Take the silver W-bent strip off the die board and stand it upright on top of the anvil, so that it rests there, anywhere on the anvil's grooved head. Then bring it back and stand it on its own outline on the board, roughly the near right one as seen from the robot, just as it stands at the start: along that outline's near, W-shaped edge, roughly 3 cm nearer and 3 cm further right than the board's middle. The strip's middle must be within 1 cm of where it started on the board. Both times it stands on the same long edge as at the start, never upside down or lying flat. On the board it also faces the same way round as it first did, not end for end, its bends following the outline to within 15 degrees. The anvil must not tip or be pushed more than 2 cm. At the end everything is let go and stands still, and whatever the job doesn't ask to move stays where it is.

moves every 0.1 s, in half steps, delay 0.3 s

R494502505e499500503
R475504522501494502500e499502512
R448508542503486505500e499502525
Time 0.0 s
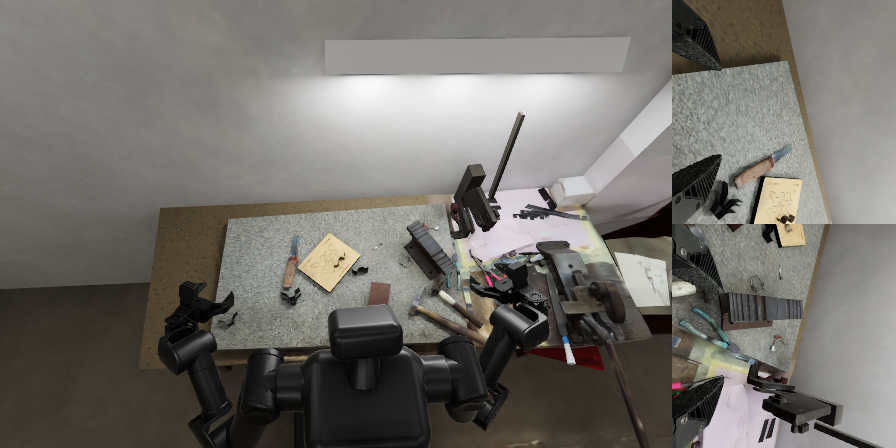C560 R619801376466558574590497543095e592795270 L398805362524559577595501469095e426790248

R420510563505478509500e499502538
R393510577505474509500e500502549
R368510585505470509500e499500559
R345508588505464509500e498498566
R329508583505460509500e496494572
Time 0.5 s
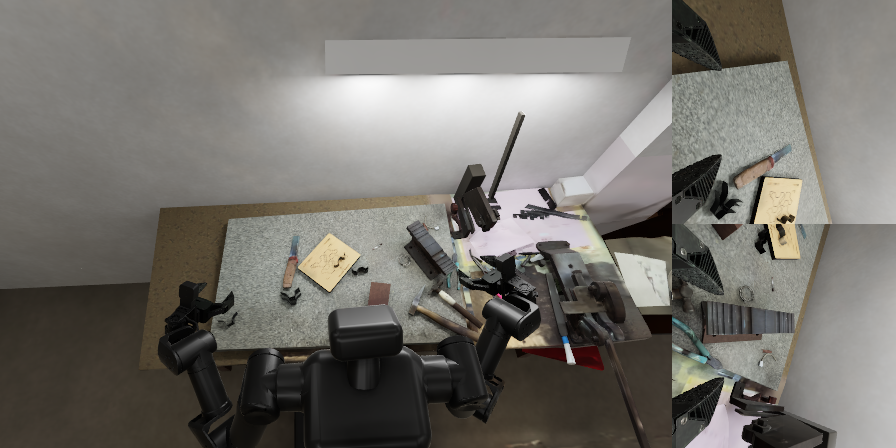C560 R600804390451553569582501557095e592795278 L398805362524559577595501469095e426790248

R317508573503458505500e495490574
R310512559502458504500e494488577
R307514545502458499500e493484575
R316524527500460496500e493480573
R328530511501462493500e493476571
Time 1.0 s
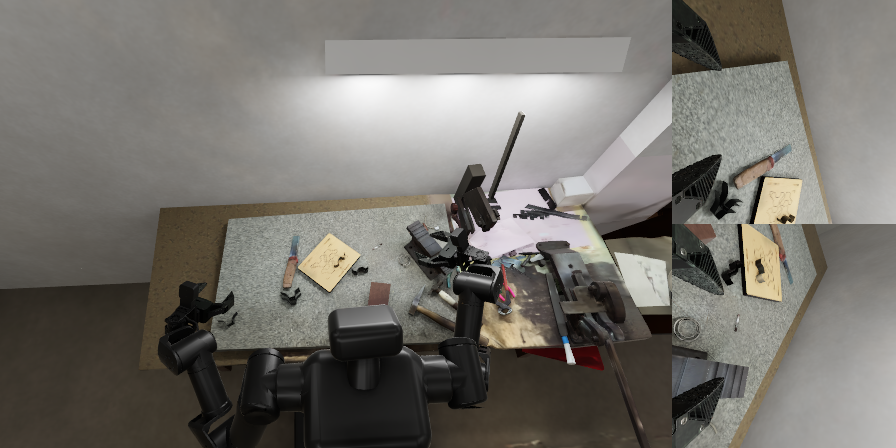C560 R559807406429549551560504580095e591794292 L398805362524559577595501469095e426790248

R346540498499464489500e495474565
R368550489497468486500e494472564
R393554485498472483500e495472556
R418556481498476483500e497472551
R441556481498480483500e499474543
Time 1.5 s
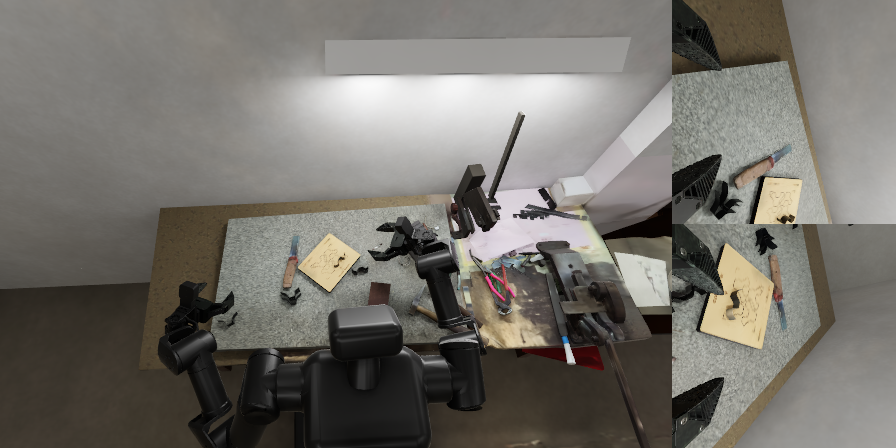C560 R517817408420554526532502595095e589789308 L398805362524559577595501469095e426790248

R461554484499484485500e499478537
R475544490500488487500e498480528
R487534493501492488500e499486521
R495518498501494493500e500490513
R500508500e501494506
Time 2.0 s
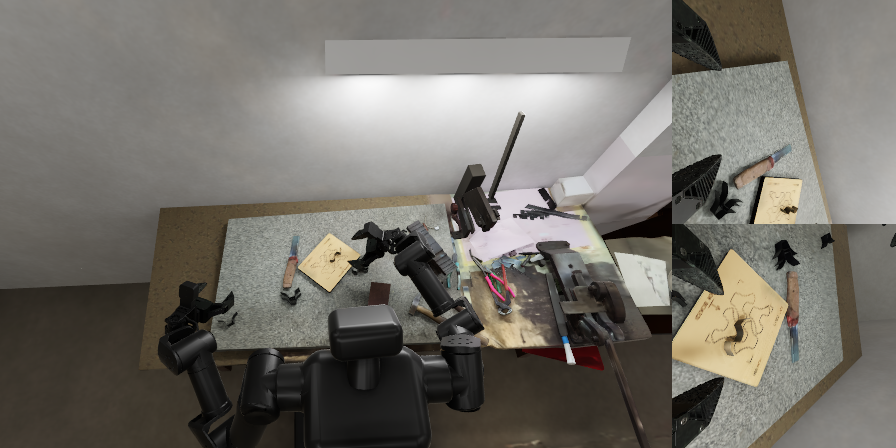C560 R502831403425565511515501599095e588783318 L398805362524559577595501469095e426790248

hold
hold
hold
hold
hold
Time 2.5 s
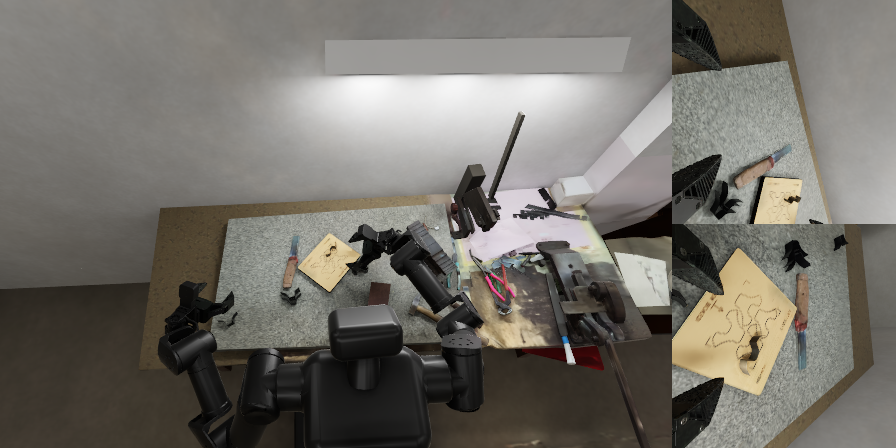C560 R501833403426567510513500599095e587780322 L398805362524559577595501469095e426790248

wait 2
R493500504e497496508
R475502513498496501500e489480528
R462500526498492501500e480462553
R463494546500492500500e471446566
R475486560e469438567
R491484565505500497500e474440558
R501484551505502497500e482458539
R501490524e489480517
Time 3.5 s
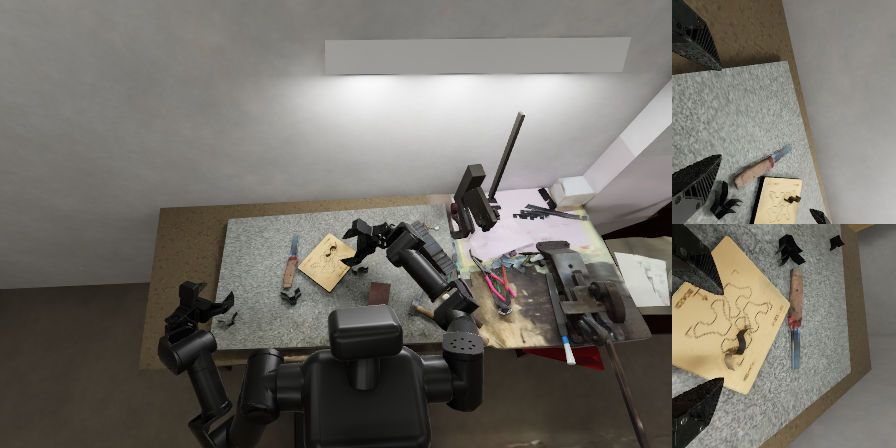C560 R494833409425566505509503600095e584774331 L398805362524559577595501469095e426790248

R496496506
R493500499
R495500498
R495498498
R495498498
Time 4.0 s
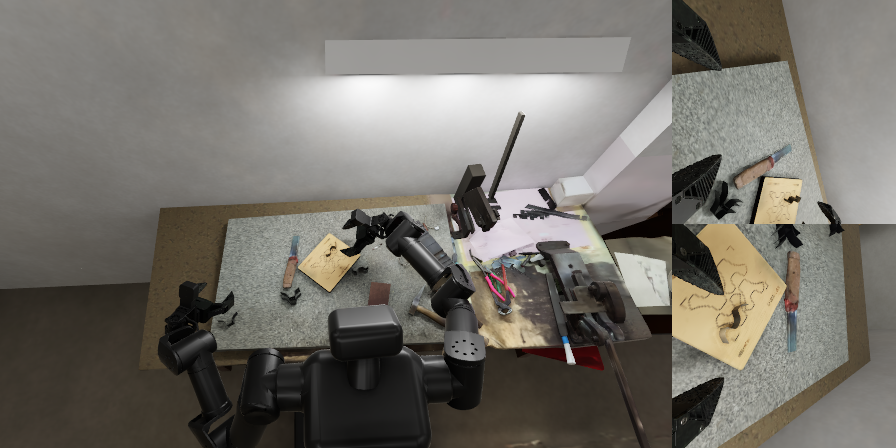C560 R495832416426567507510500599095e582767337 L398805362524559577595501469095e426790248

R495498498
hold
hold
hold
hold
R496510500500498500460
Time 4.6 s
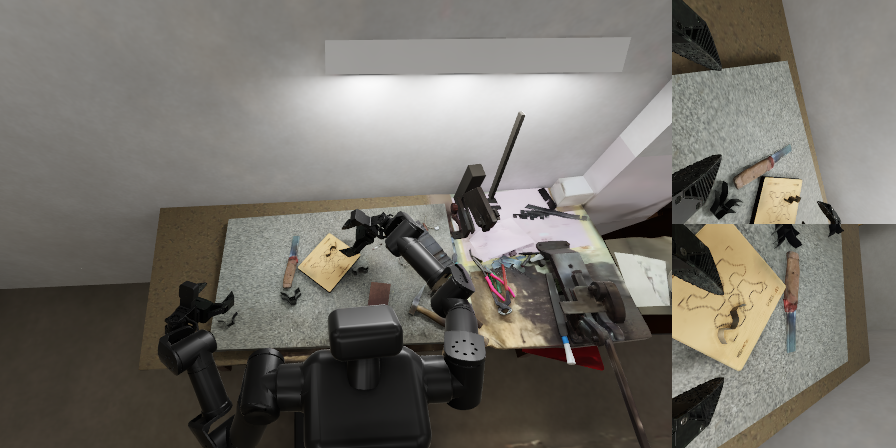C560 R494831416426567507510500600095e581767337 L398805362524559577595501469095e426790248

R489522501500498500460
R491522500499498498461
R493522499499500498474
R496524500500500500491
R497524499
R501522497499500498489
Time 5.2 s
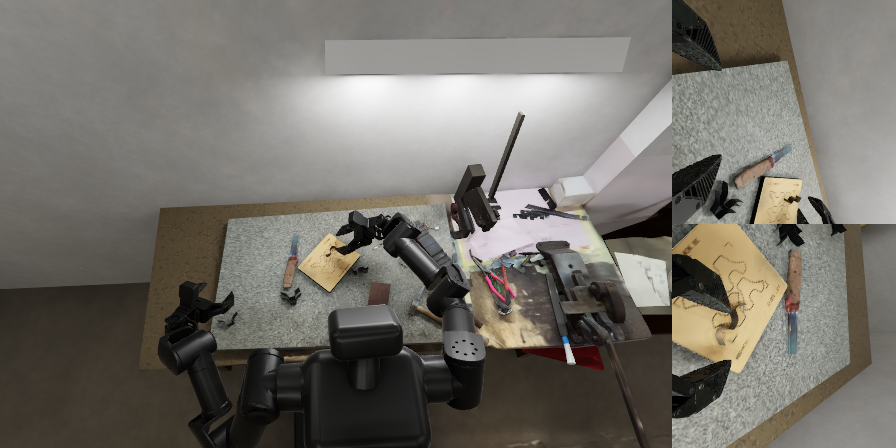C560 R492835416426567506509500600053e577767337 L398805362524559577595501469095e426790248

R501520497499500498489
R502512499500500500479
R502506499500500500484e501490506
R502504499499500498460e504490507
R511504503500500496467
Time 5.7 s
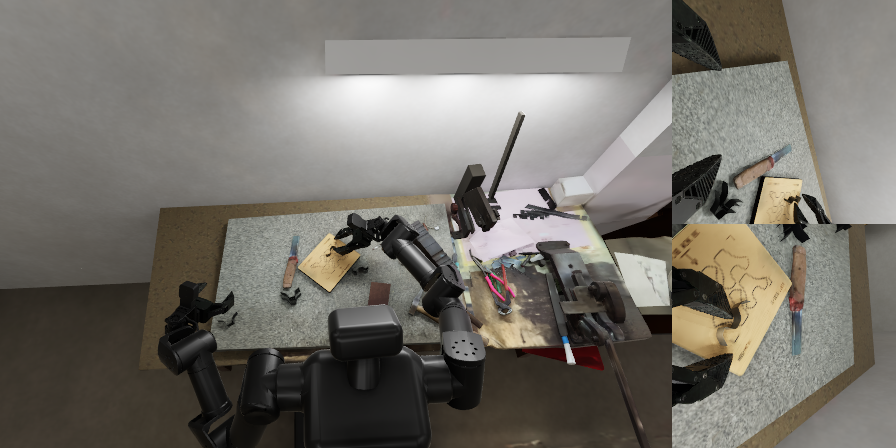C560 R492839416426567506509500600040e575767338 L398805362524559577595501469095e426790248

R510502506502500499477
R508502503500500500476
R506476499497500499476
R502448499
R521426501
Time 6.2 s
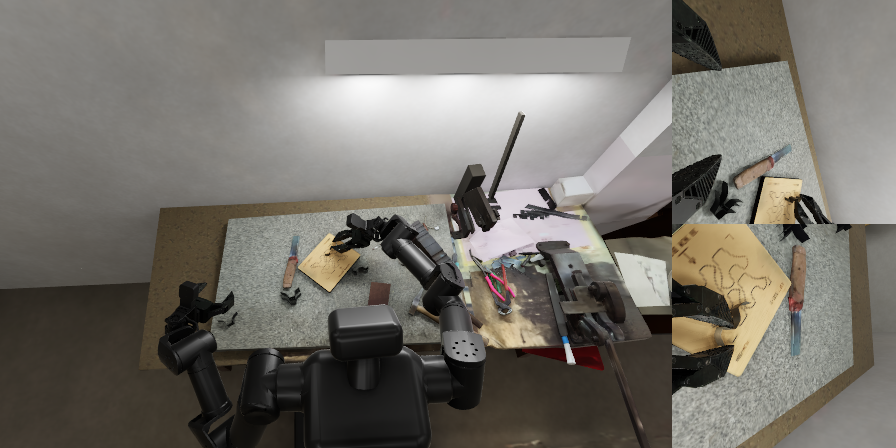C560 R492839416426567506508501600024e578766338 L398805362524559577595501469095e426790248

R543424501
R558428500
R555430499
R555430499
R555428499e564466494
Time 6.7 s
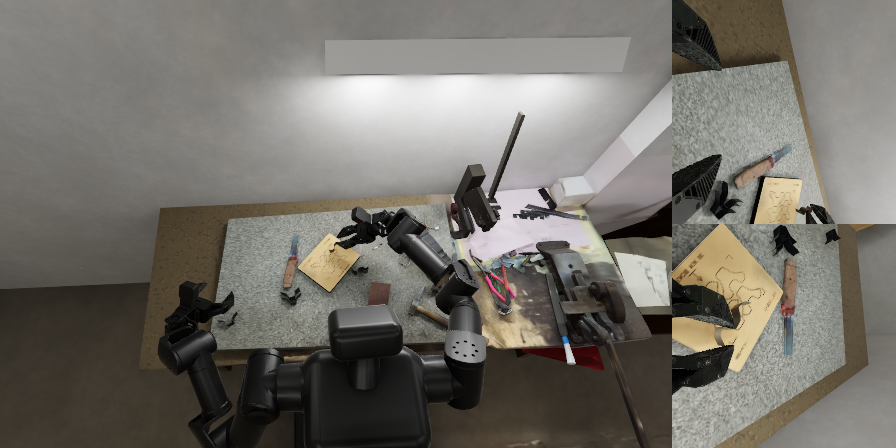C560 R498824415426567505508502600024e587763338 L398805362524559577595501469095e426790248

R535454502e541476497
R514484506
hold
hold
hold
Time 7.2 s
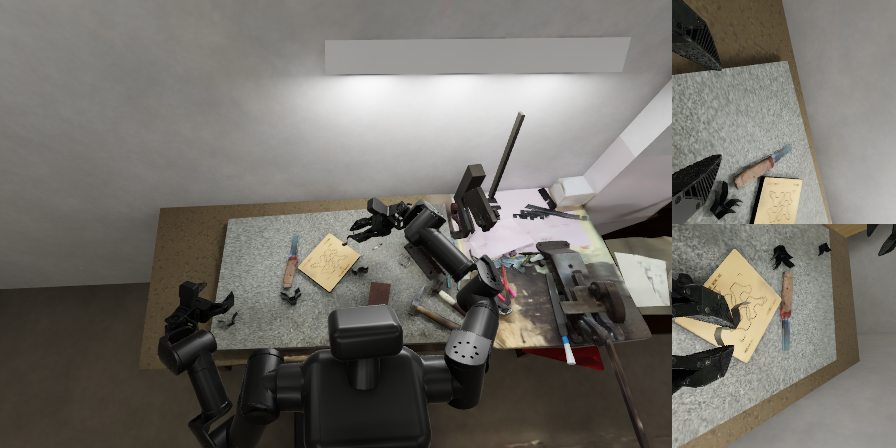C560 R508812414426567506509501600024e602759335 L398805362524559577595501469095e426790248

R531502504499504503490e517504489
R617506514496512506490e557512462
R733512520496522509490e600512427
R818514511497530504490e624502401
R716516500497522499490e580496432
R706502480499518494490e570484435
R713480459503510492490e573474427
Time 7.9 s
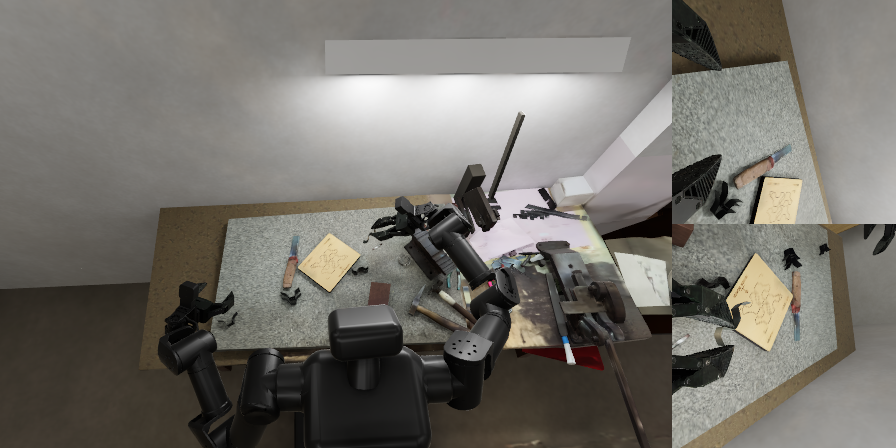C560 R551812417424563515521503598024e614758325 L398805362524559577595501469095e426790248

R705482470503514487490e564470436
R588494482501506493490e526486471
R517504494
hold
hold
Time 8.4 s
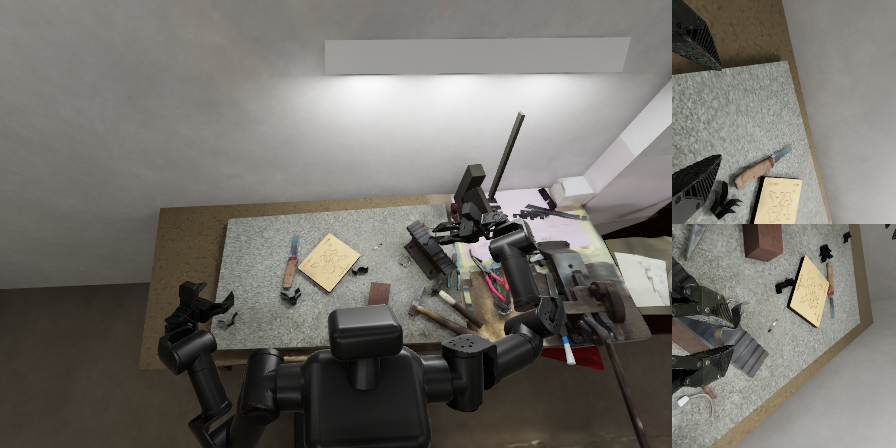C560 R587809411429567521528500596024e628755312 L398805362524559577595501469095e426790248

hold
R500512500501498502490
R500524500500496500490
R500532500498494501490
R496526502
R497518504
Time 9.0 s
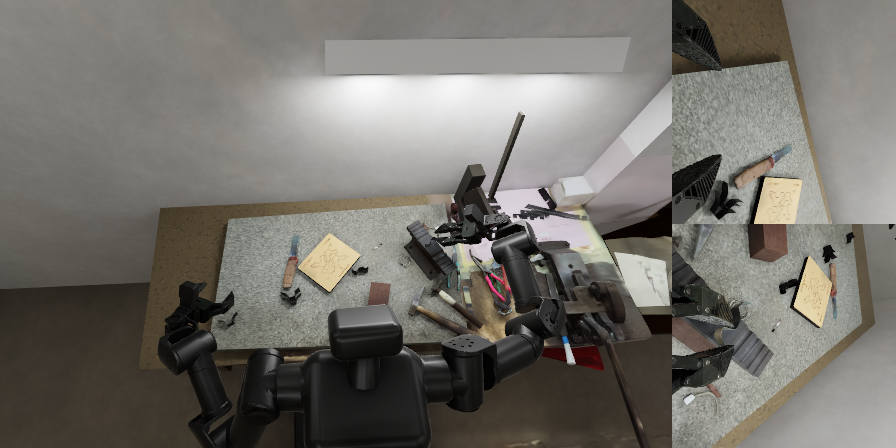C560 R588812411429567519526500597024e628756312 L398805362524559577595501469095e426790248

R497514504
R499510503
R498504501
R500504500500500500531
R500504500500498500531
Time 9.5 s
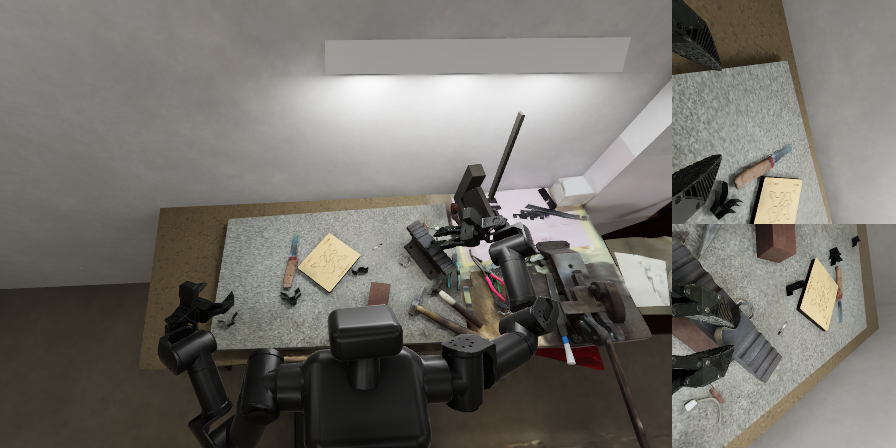C560 R588816411428567518525500597024e626758314 L398805362524559577595501469095e426790248

R500486500500500500528
R501464502500500500513
R509440500
R513428500
R510450502
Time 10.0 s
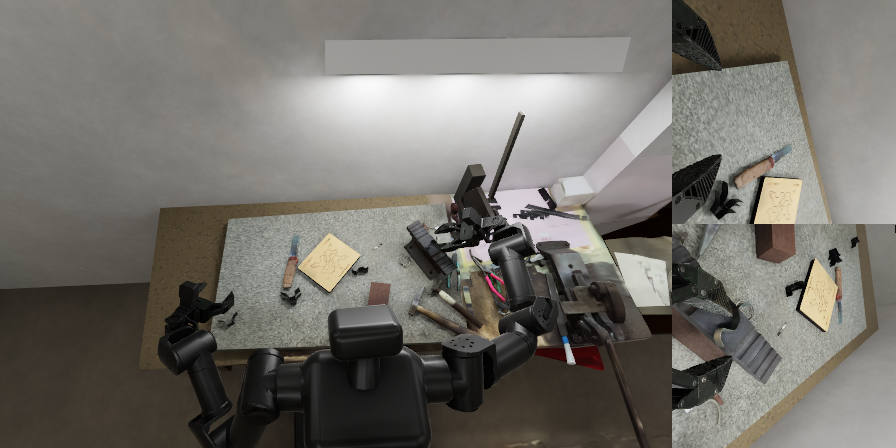C560 R587812410428567517524501597054e626757314 L398805362524559577595501469095e426790248

R504480503
hold
hold
hold
R501510502500504500500
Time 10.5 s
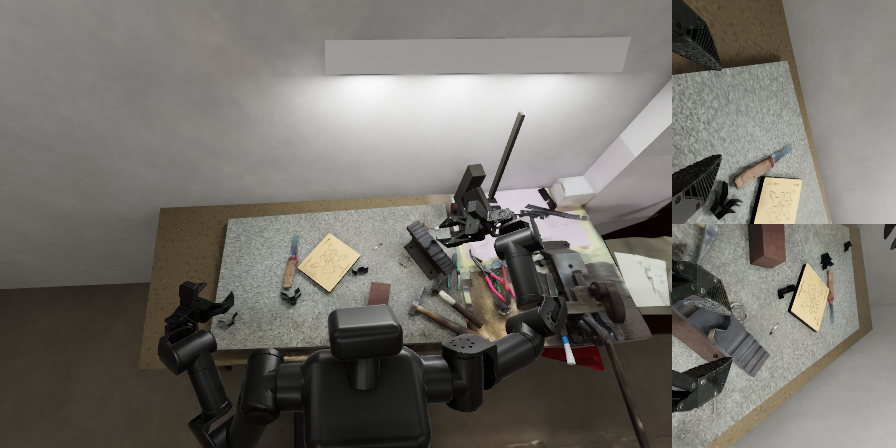C560 R589805411428567518524500597054e629754313 L398805362524559577595501469095e426790248

R501522502500506500500
R501532497498506501500
R501522497
R499522498500504500500
R498526501
R496532497498502501500
R500528500
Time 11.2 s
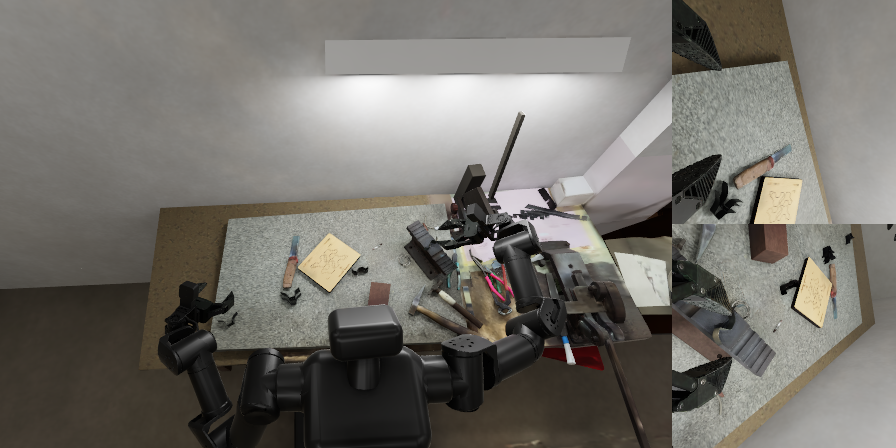C560 R589810411429567522529500596054e629755312 L398805362524559577595501469095e426790248

R499524498500502500488
R499520498500502500488
R497512499500500500478
R498504501500500500483
R500502500500500500460
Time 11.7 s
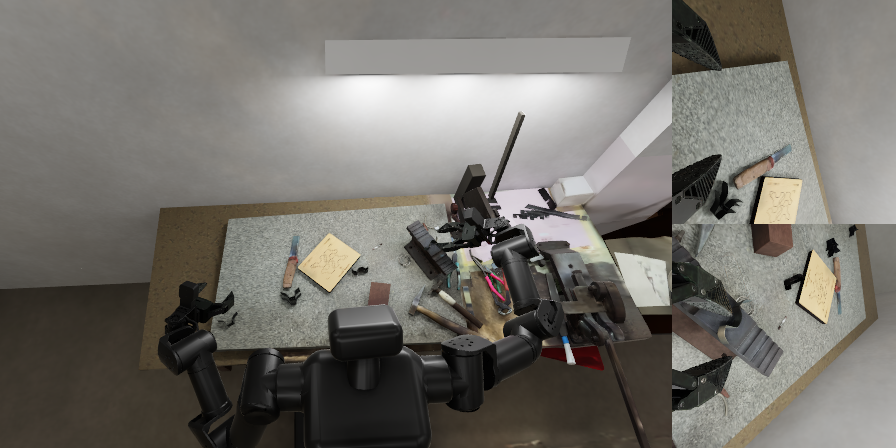C560 R589816411429567522530500595046e628757311 L398805362524559577595501469095e426790248

R500502500500500500466
R498500501500500500477
R500500500500500500476
R500474500500500500476
R500446500
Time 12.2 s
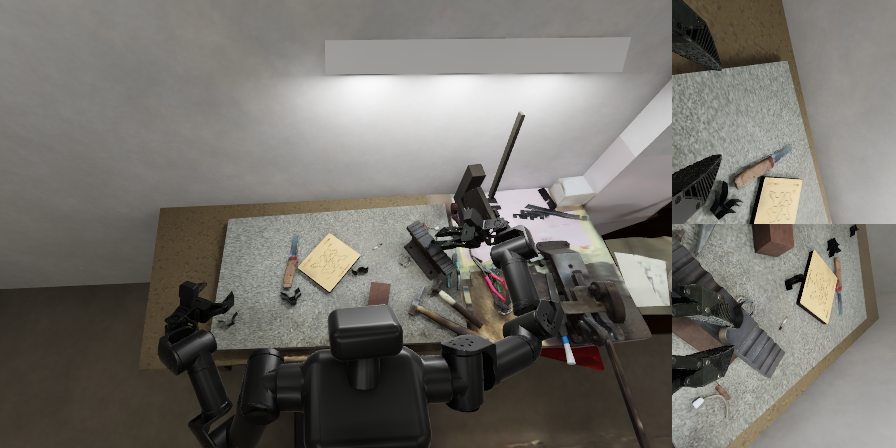C560 R589816411429567522530500595024e628757311 L398805362524559577595501469095e426790248

R479426499
R458422497
R445422494
R445424494
R468452498
R491480500
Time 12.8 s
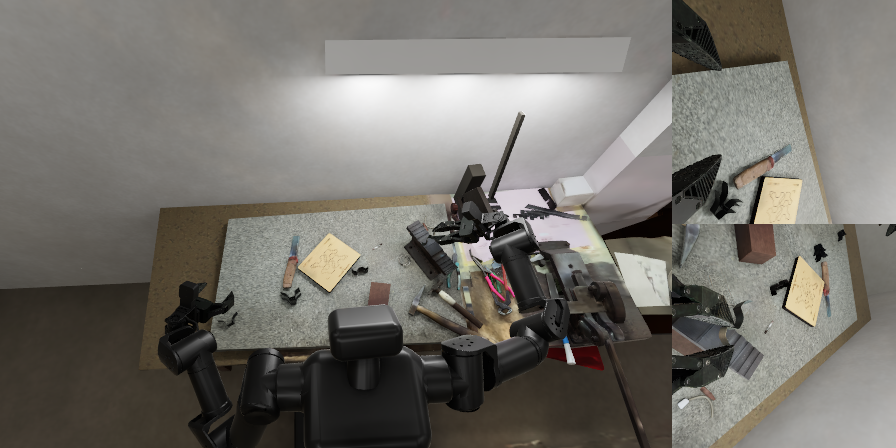C560 R580799410429567522531501595024e631753310 L398805362524559577595501469095e426790248

R503496501
R503496501
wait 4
R481514503e494508505
R433552509497498504490e473528523
R361598513494494505490e444552544
R296626505492490506490e415568562
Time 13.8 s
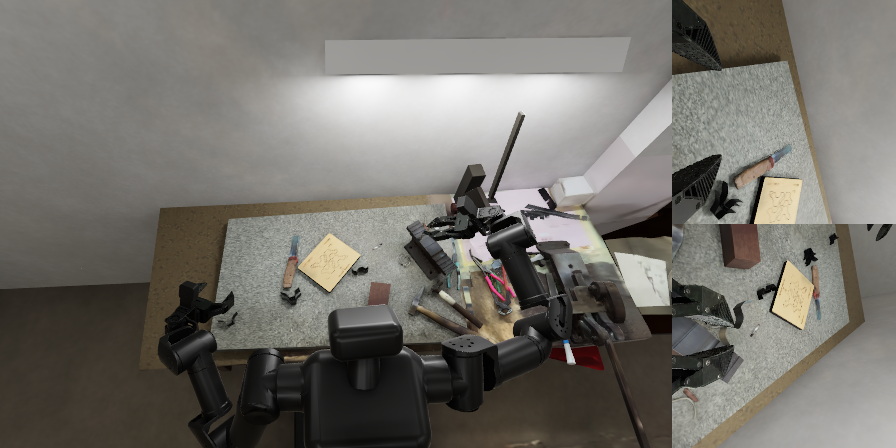C560 R575797411429567523531500595024e628754313 L398805362524559577595501469095e426790248

R252626490496484505490e395568567
R236612471498480501490e383558566
R250590455502478499490e383544557
R297560453505478497490e401530544
R370532465505484497490e435516526
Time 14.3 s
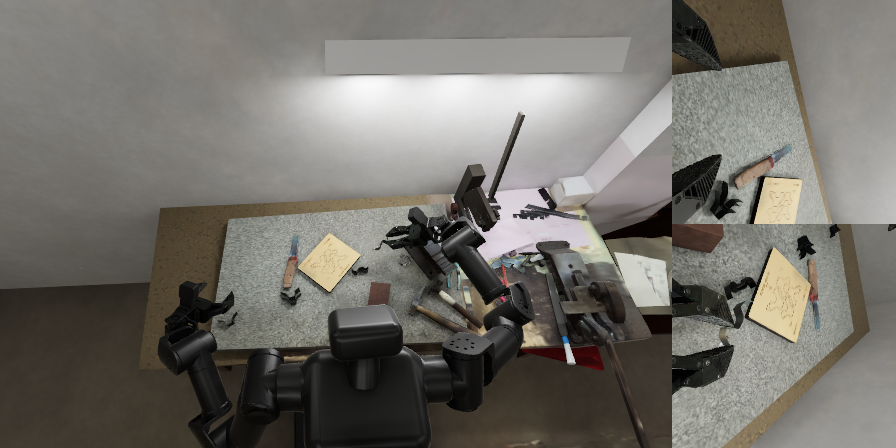C560 R523826409426566514522503598024e611765323 L398805362524559577595501469095e426790248

R444510486502494499490e472504512
R488502499
hold
hold
hold
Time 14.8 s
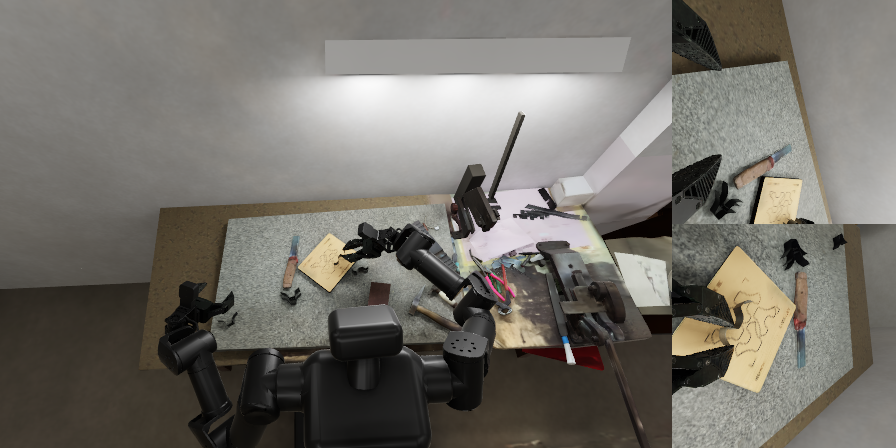C560 R501832404426567510514501599024e598769330 L398805362524559577595501469095e426790248

hold
R500508500
R498512501
R497512499
R496512497
R498514496
R498514496
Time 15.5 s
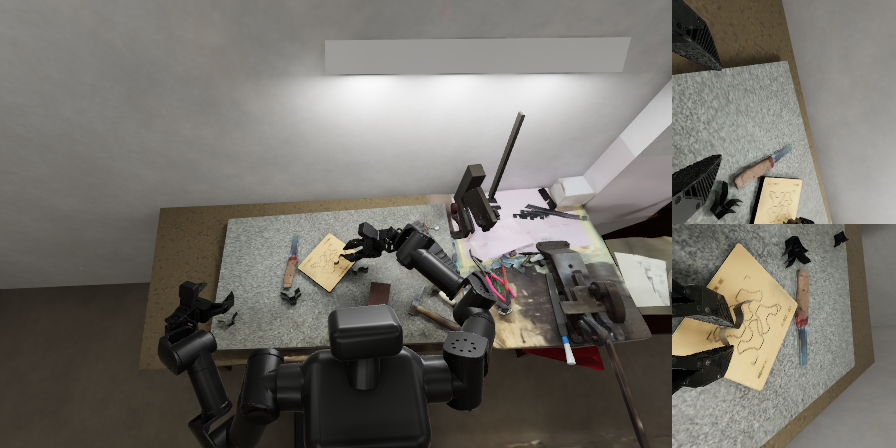C560 R501834405426567510514501599024e597769330 L398805362524559577595501469095e426790248

R498514496
R498512496500498500490
R498512496
R498512496
R497510495
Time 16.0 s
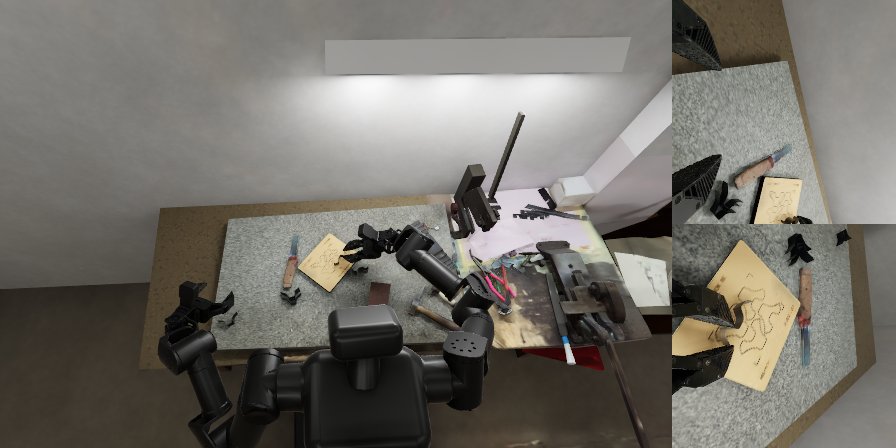C560 R501836405426567510514500599024e596770329 L398805362524559577595501469095e426790248

R497512495
R497512495
R497514495
R498510496
R498506496
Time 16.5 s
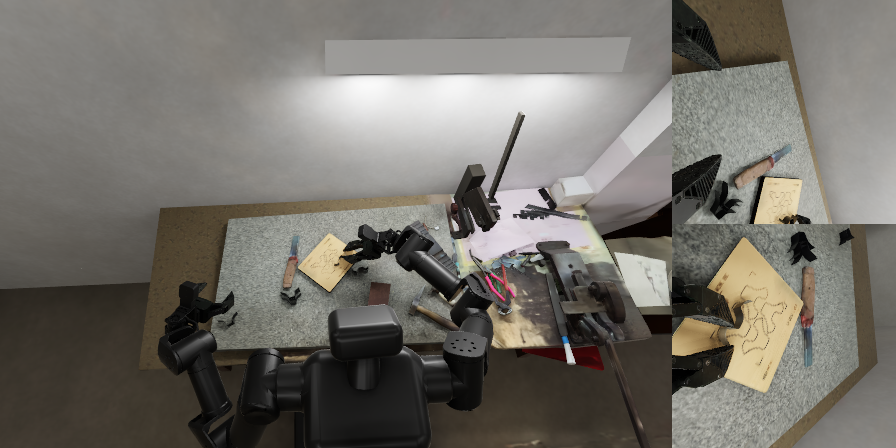C560 R502838405426567510513500599024e596771329 L398805362524559577595501469095e426790248

R497504495
R497504495
R497502495
R496500497
hold
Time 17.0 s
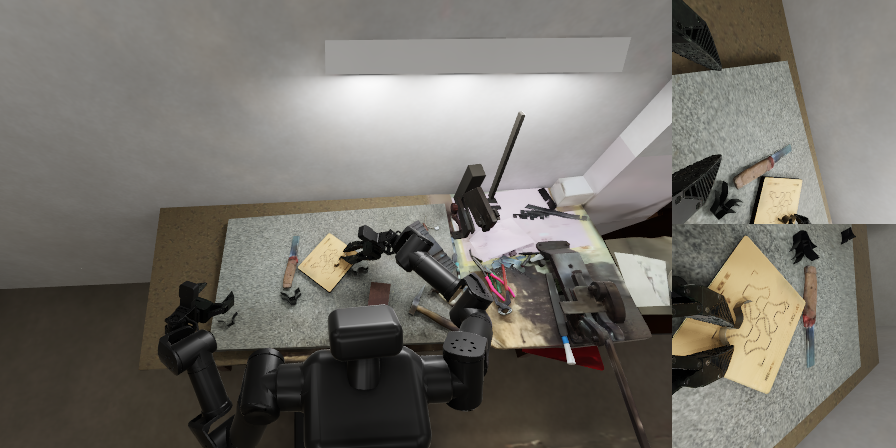C560 R502839404426567510514501599024e595771329 L398805362524559577595501469095e426790248

R499500498500500500531
R502500499500500500531
R507472501500500500528
R513446500500500500513
R522406504
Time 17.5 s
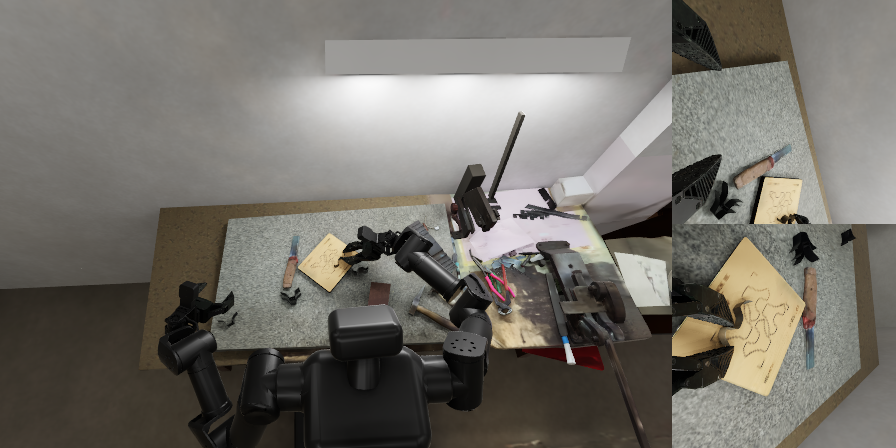C560 R501839404426567509513501599042e596770329 L398805362524559577595501469095e426790248

R527386504
R518422509
R509470509
R504498500
hold
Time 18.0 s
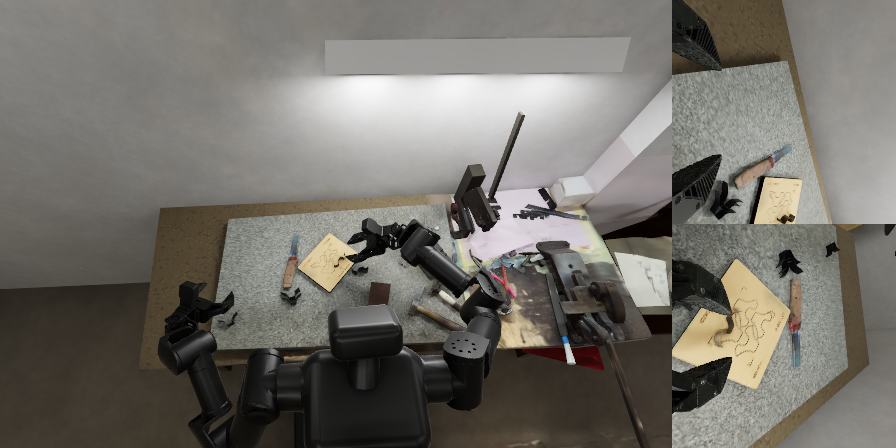C560 R505821403426567509513501599054e602766330 L398805362524559577595501469095e426790248

hold
hold
hold
hold
hold
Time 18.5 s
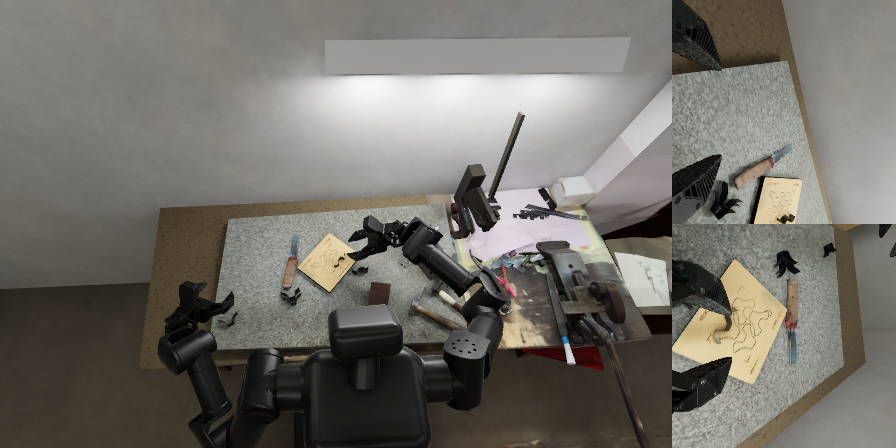C560 R505821403426567509513501599054e603765330 L398805362524559577595501469095e426790248

hold
hold
hold
hold
hold
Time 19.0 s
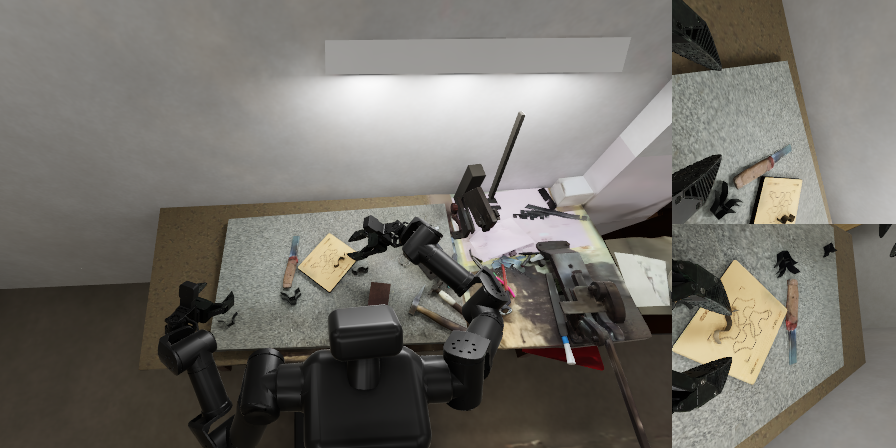C560 R505821403426567509513501599054e603765330 L398805362524559577595501469095e426790248

hold
hold
hold
hold
hold
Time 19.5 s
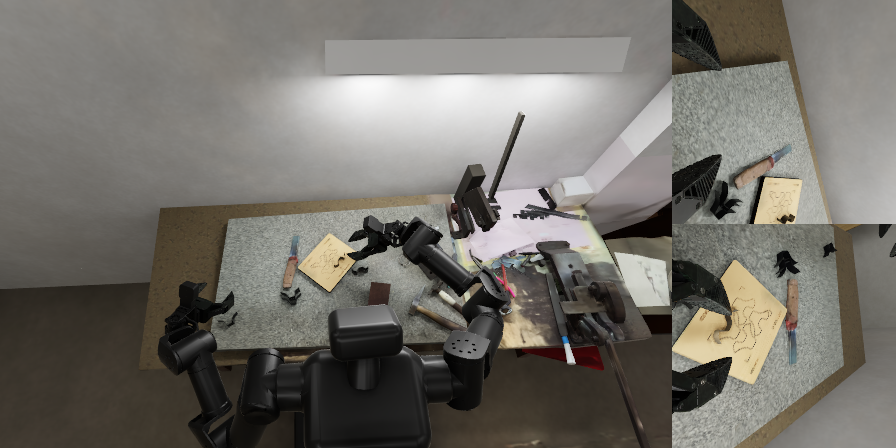C560 R505821403426567509513501599054e603765330 L398805362524559577595501469095e426790248

done
